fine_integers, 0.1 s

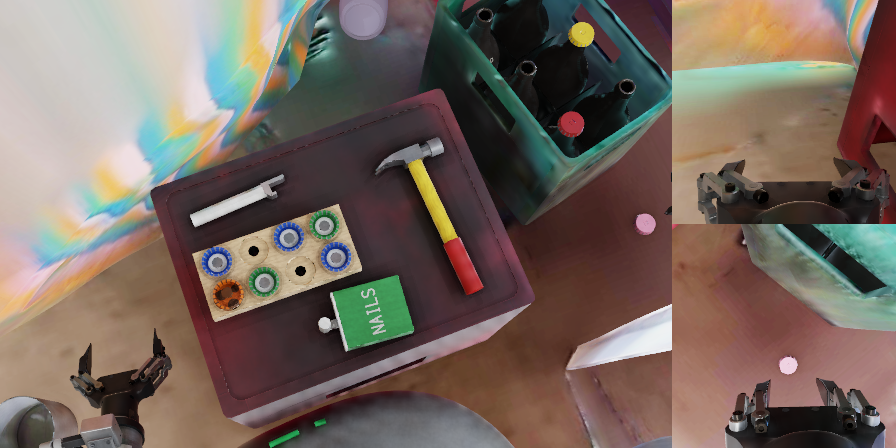R 316 -640 173, 7 -1 -100, 79 -60 6, 51. L 415 210 131, 80 -13 -58, -14 -99 3, 97. Camera 136 -25 1389, 25 -10 -96, -36 -93 0
31588,-63996,17316,27811,13798,888,5137,41502,21042,13079,27058,-1684,13917,9660

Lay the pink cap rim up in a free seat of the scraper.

31349,-64210,11485,27162,14755,-1009,4969,41502,21042,13079,27058,-1684,13917,9660
